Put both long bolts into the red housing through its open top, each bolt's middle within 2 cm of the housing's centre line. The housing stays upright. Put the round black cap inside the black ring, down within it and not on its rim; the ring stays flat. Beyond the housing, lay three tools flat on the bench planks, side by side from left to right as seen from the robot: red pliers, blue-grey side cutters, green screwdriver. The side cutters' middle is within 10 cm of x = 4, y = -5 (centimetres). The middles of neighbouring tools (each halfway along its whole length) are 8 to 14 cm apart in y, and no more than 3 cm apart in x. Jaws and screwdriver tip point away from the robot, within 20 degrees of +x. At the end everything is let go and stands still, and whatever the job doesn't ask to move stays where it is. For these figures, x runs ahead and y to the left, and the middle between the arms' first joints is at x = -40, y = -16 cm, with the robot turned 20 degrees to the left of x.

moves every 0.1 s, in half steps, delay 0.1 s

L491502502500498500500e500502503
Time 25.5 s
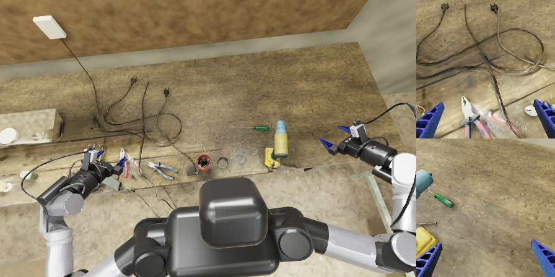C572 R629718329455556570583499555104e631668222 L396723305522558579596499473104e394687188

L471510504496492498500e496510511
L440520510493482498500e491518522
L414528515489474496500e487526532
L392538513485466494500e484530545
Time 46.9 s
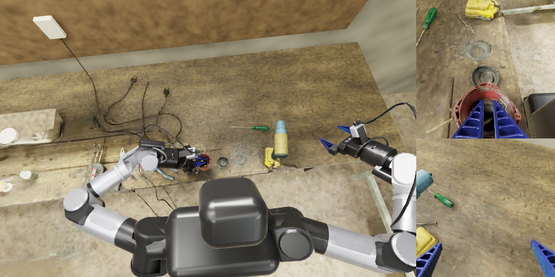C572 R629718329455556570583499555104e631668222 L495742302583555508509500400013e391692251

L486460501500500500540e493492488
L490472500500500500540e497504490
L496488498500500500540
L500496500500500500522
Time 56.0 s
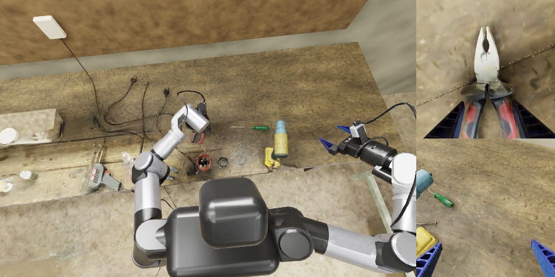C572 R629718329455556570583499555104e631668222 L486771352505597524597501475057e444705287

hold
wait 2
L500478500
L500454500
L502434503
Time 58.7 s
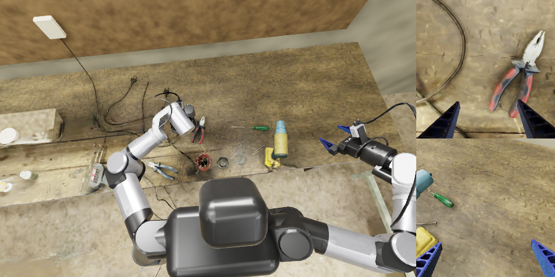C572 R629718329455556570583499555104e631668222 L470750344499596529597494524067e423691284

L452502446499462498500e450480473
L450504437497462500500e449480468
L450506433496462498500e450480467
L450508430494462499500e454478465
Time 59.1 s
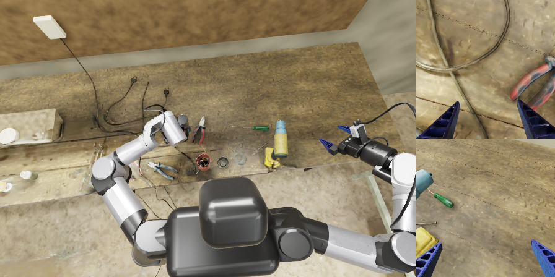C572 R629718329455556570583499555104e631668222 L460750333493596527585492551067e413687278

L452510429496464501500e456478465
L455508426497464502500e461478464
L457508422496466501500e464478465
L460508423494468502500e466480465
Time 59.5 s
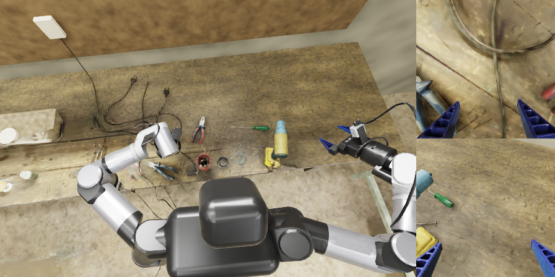C572 R629718329455556570583499555104e631668222 L450752318486597521567494574067e404682271

L462510429495470504500e473480468
L467508432495472504500e477482472
L470506437495476504500e480484473
L475504446495480504500e483486478
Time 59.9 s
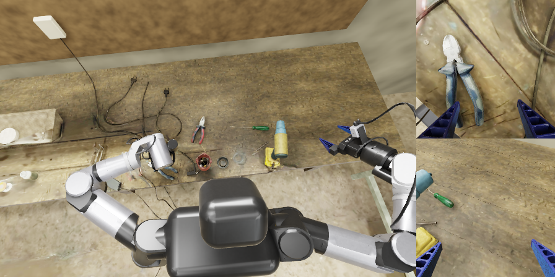C572 R629718329455556570583499555104e631668222 L443753304480597514549497587067e398678265

L479504456497482502500e487490480
L485502466497488502500e491492484
L492502479498494501500e494496492
L496502491e498498497
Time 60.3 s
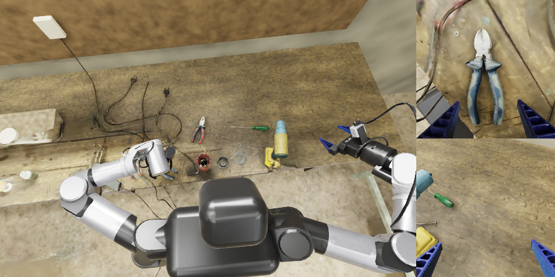C572 R629718329455556570583499555104e631668222 L440754297478597509539500592067e396676261

hold
hold
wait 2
L497520502
L495540504
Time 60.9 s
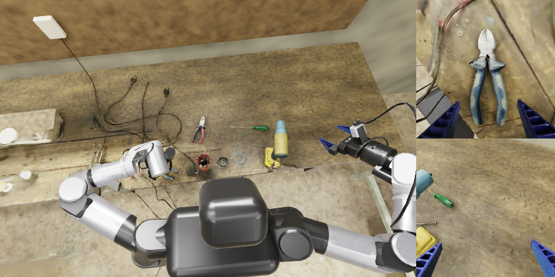C572 R629718329455556570583499555104e631668222 L439755296478597510539500592067e396676261

L494558499
L494566499
L493558498497500500492
L493546498497500500492
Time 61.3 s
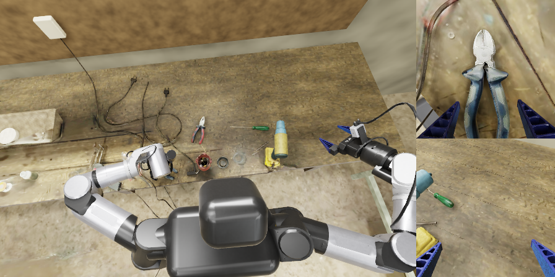C572 R629718329455556570583499555104e631668222 L438766297478597510539500592066e396681261

L496528501498500501495
L499518498
L500508500500500500460
L499504498500500500460
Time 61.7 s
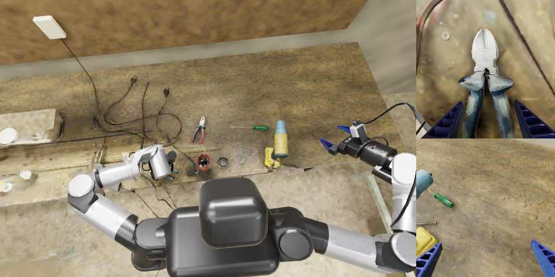C572 R629718329455556570583499555104e631668222 L438771297477597509539500592055e396684261

L500502500500500500460
L500502500500500500460
L500502500500500500460
L498478501
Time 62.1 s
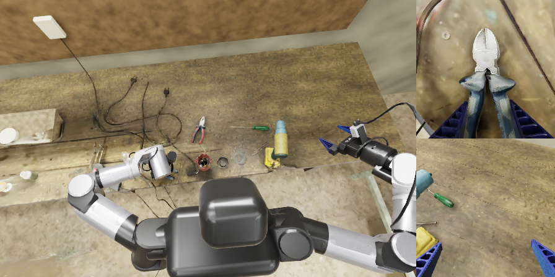C572 R629718329455556570583499555104e631668222 L438771297477597509539500592049e396684261

L500456500
L501436504
L501432504
L499446506
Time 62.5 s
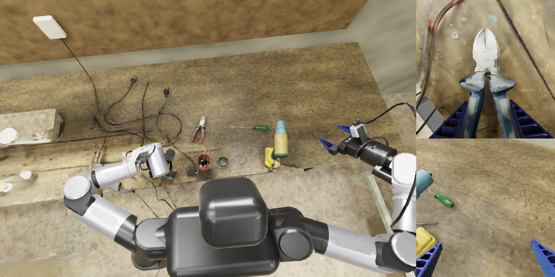C572 R629718329455556570583499555104e631668222 L438763296478597508539501592049e395680261

L501464504
L500482500e501480502
L498492501e501484502
hold
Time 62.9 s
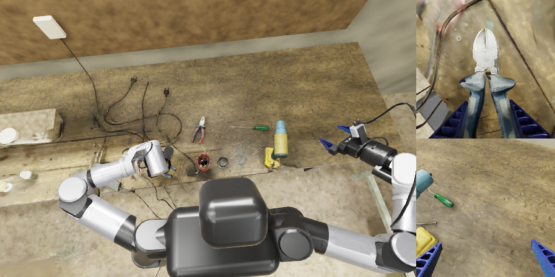C572 R629718329455556570583499555104e631668222 L437757297477597509539500592049e395676260

hold
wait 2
L512500516500508500490
L522502533500516500490
L530502550500522500490
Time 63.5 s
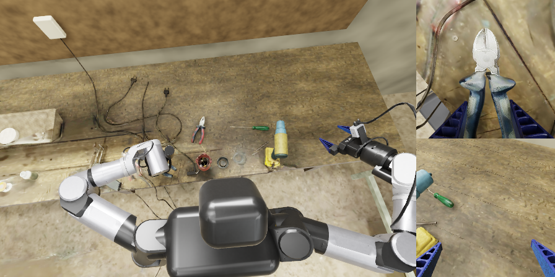C572 R629718329455556570583499555104e631668222 L439757299478597510543500590049e396676262

L532502559501526502490
L534500562501528502490
L534500559500526500490
L534502559500526500490
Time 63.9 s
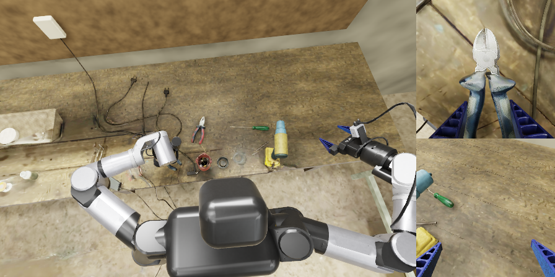C572 R629718329455556570583499555104e631668222 L446757310481597514560501580049e402678270

L536502561501526502490e536498535
L540502560503528500490e538496534
L540500560502528499490
L544502555500528500490
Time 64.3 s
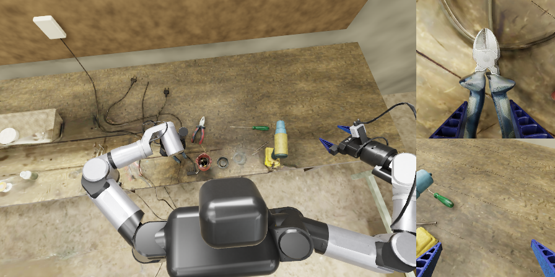C572 R629718329455556570583499555104e631668222 L454758321484597518576500566049e410679277

L547502552500528500490
L552502549500530500490
L550500547501528502490
L556500541503528500490
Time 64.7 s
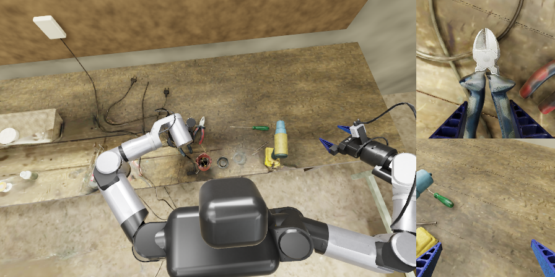C572 R629718329455556570583499555104e631668222 L464758331488597520588501547049e419681283

L558502537502530499490
L561502532500530500490
L562502529500528500490
L565502524500528500490
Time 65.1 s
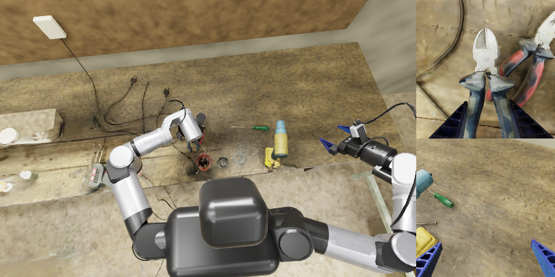C572 R629718329455556570583499555104e631668222 L477759338493597523596501526049e428682288

L566502518500528500490
L569502516502528499490
L568500514502528499490
L567502512500528500490
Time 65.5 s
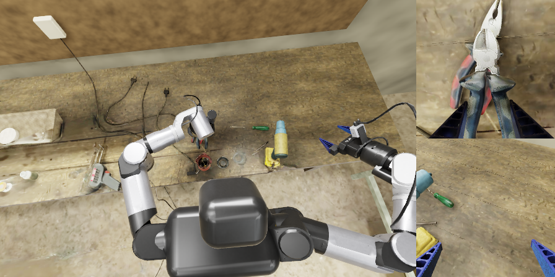C572 R629718329455556570583499555104e631668222 L491759341498597524600500505049e439683291

L567502512500526500490
L567504512500526500490
L567506512500526500490
L554520509500522500490
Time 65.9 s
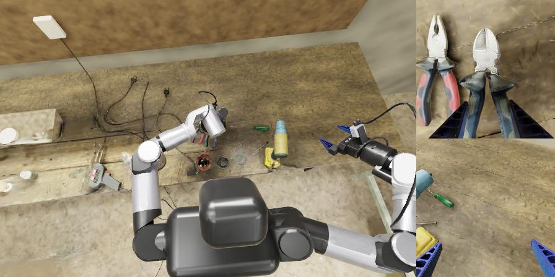C572 R629718329455556570583499555104e631668222 L505760344503597524599500484049e450684292

L542534509500516500490
L519544506500508500490
L504546502
L494536502
